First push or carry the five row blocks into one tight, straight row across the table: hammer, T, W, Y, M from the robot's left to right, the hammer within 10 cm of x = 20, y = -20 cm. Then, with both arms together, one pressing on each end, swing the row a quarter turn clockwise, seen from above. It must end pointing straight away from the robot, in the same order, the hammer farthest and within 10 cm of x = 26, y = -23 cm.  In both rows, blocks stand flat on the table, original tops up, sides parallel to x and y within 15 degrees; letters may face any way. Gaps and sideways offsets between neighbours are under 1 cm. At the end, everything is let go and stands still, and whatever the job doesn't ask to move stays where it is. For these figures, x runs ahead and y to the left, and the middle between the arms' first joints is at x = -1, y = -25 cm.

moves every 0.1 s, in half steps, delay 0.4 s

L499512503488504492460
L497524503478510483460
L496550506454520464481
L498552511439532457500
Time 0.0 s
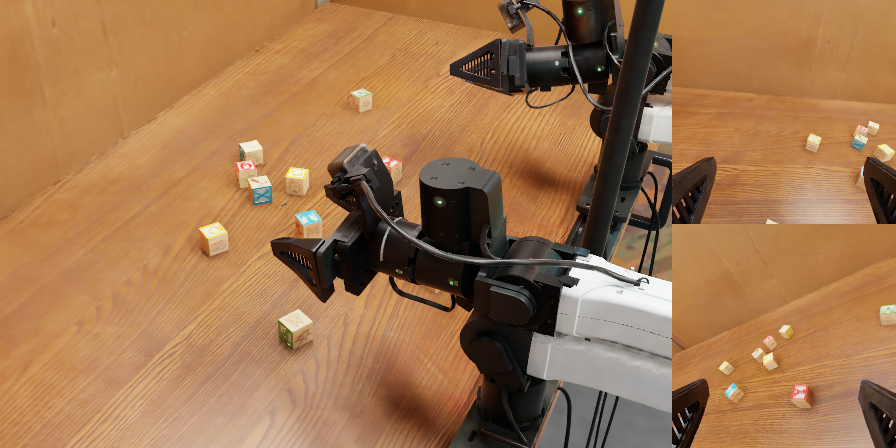C535 R541625525406525524533548581098 L489625434418515555553486584099

L496558519430542452500
L495560519428548452500
L489554517434546461500
L484548515440542467500
L483530513454532481500
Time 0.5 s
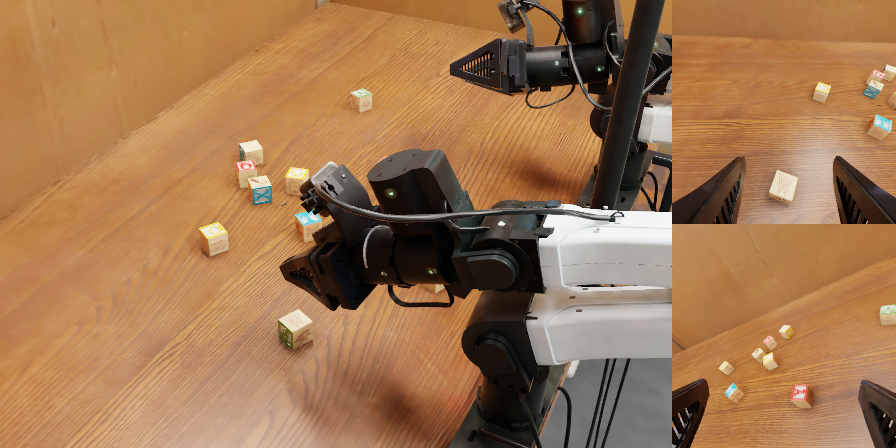C535 R541625525406525524533548581098 L490640432432553551556491582059

L481516507467524493500
L480498503482514503500
L482490503491508505500
L484486504496506506500
L487486505498506505500
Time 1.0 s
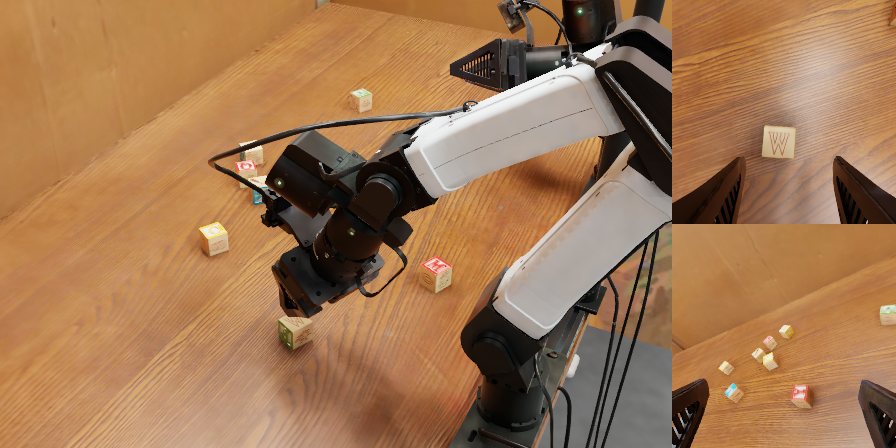C535 R541625525406525524533548581098 L493655432471589534573498568059

L488486507498504505500
L488486507500504504500
L490488506
L494494502
hold
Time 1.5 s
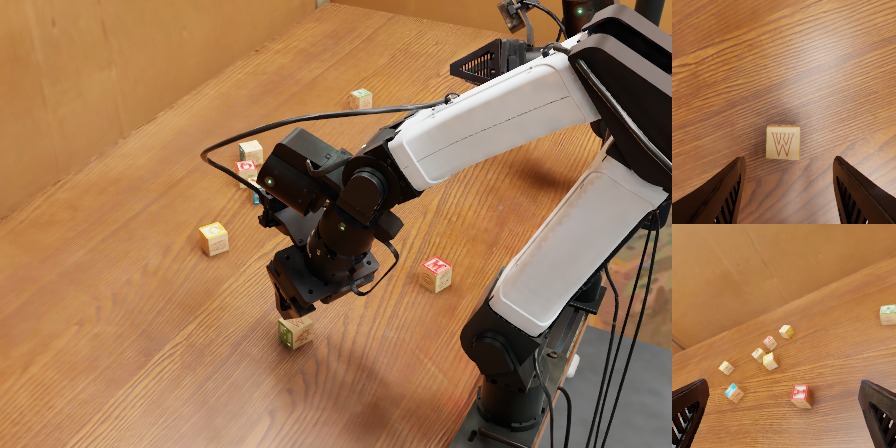C535 R541625525406525524533548581098 L492656431472591530576502565059

hold
hold
L494512502499500498500
L489526504499500496500
L491544504495500491500
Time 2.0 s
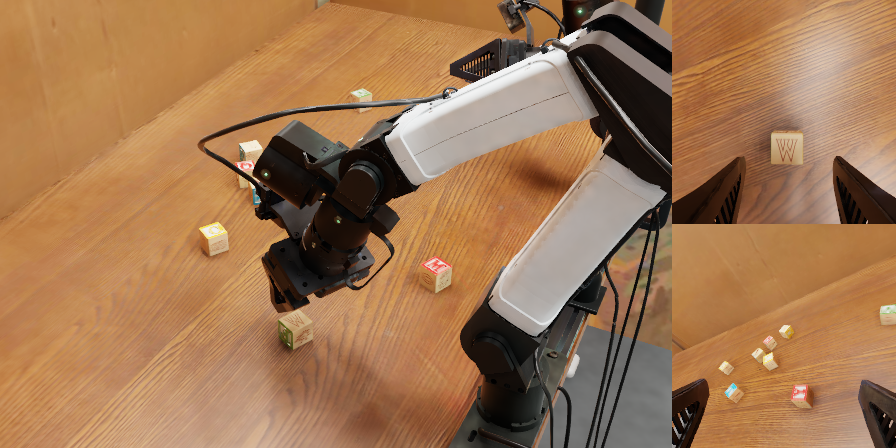C535 R541625525406525524533548581098 L490655432471591530577503564059

L494552502491500488500
L498554501491498488500
L498548501492498490500
L498534501495498493500
L498524501
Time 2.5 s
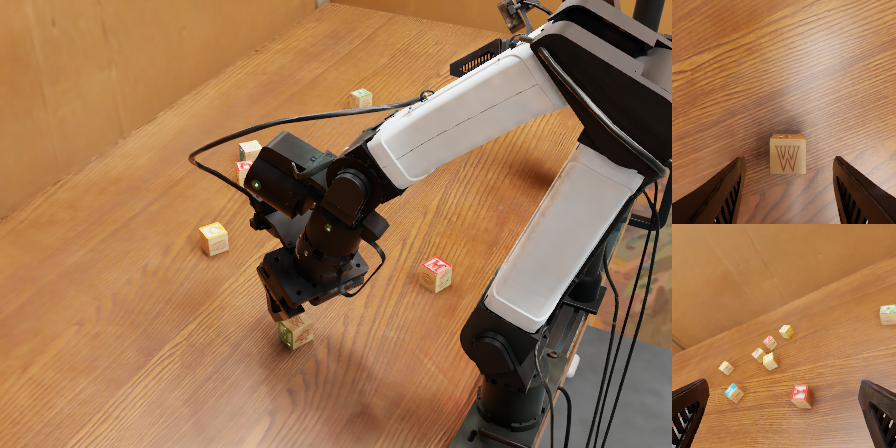C535 R541625525406525524533548581098 L490660432475593528577501564059

L496510501
L496506501
L498504501
L500504500
hold
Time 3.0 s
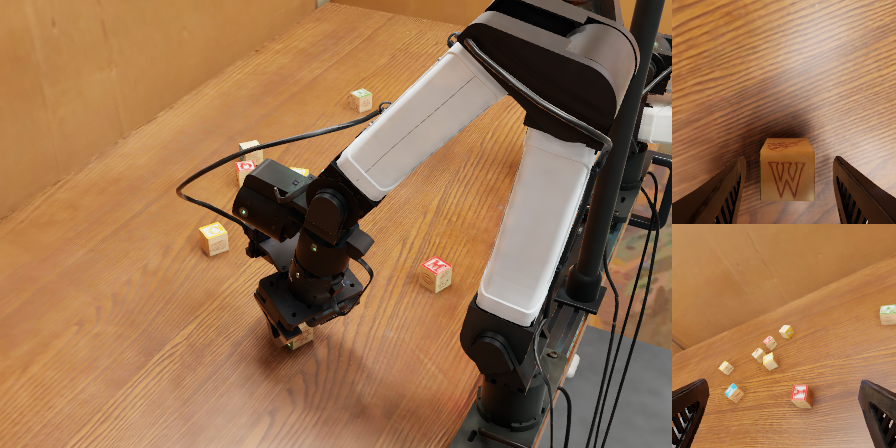C535 R541625525406525524533548581098 L490668432482596523577499564059

hold
L502504499
L504504499
L506506498
L506506498
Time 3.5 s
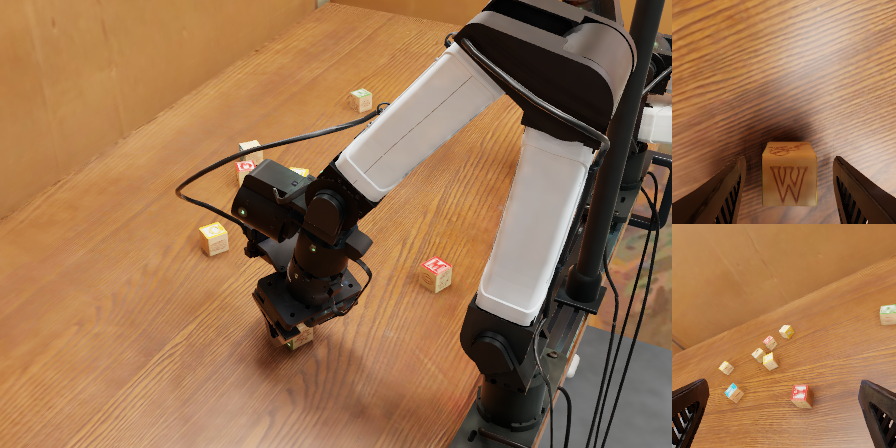C535 R541625525406525524533548581098 L489668432481595524577499564059

L507506497
L507506497
L506504498
hold
hold
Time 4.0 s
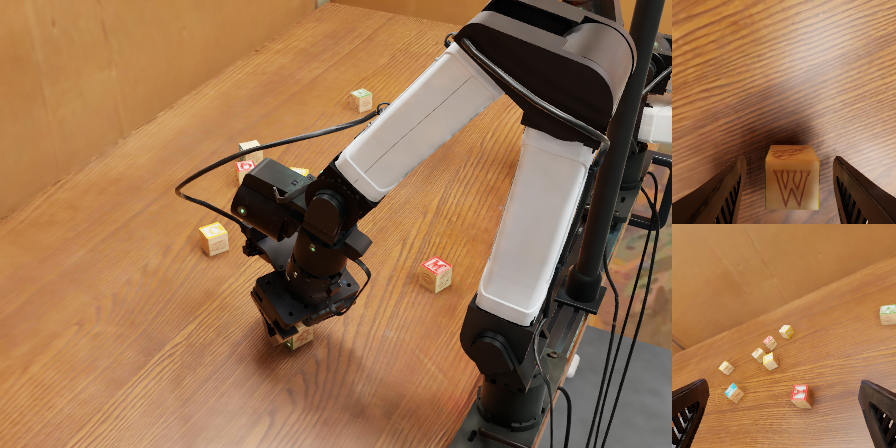C535 R541625525406525524533548581098 L489668432480595524577500564059

R500500500500500500460 L502502499499502498460
R500500500500500500460 L502500499499502498460
R500500500500500500481 L500500500499502498475
L500500500500500500483
L500498500500500500483
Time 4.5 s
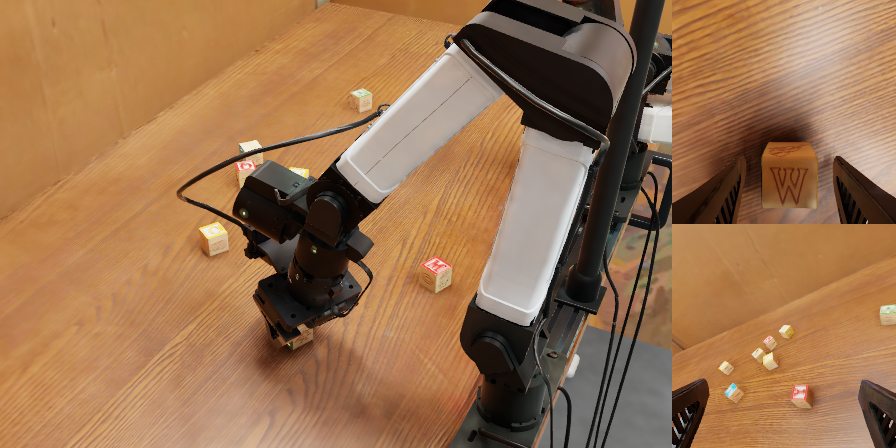C535 R541625525406525524533548581088 L490668432481595524577500564049

L500498500500500500483
R493498498508488493500 L500482500501500504490
R483496496516476485500 L498466501505500507490
R467502487534448470500 L495434504511500517490
R453494473548420464500 L488408507517500528490
R443500464560400462500 L505416524515510522490
